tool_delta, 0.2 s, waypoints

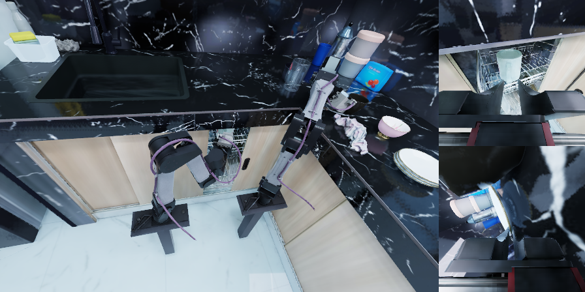R 551 390 770, 75 51 41, -46 86 -23, 7. L 93 603 616, 17 -16 97, 99 1 -17, 33. Camera 416, 8 72 69, 99 -11 0

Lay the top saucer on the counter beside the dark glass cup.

R504505497500502500493 L500499500500500500501
